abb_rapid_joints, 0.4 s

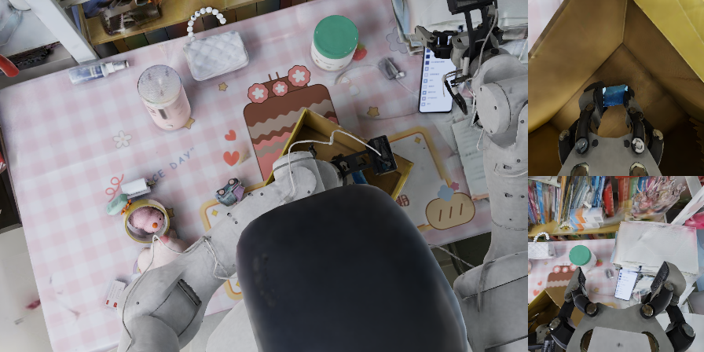R joints -87 -66 115 -122 -60 -2 68, 456 -424 255, 82 -6 -57, -8 -100 -1, 120. L joints 50 -95 -18 -72 65 -24 -50, 268 -213 34, -2 -57 -82, -100 3 0, 30. Camera 135 40 1337, 15 -6 -99, -34 -94 0
T_ROB_R: MoveAbsJ [-87.2,-65.9,114.8,-121.6,-59.6,-2.2,67.7], vmax, fine, tool0;
T_ROB_R: g_MoveTo 120.2;
T_ROB_L: MoveAbsJ [50.2,-95.0,-18.0,-71.7,64.6,-24.3,-49.7], vmax, fine, tool0;
T_ROB_L: g_MoveTo 29.7;

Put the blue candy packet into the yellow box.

T_ROB_L: MoveAbsJ [50.4,-95.4,-17.4,-69.7,65.3,-24.6,-47.9], vmax, fine, tool0;
T_ROB_L: g_MoveTo 0.0;
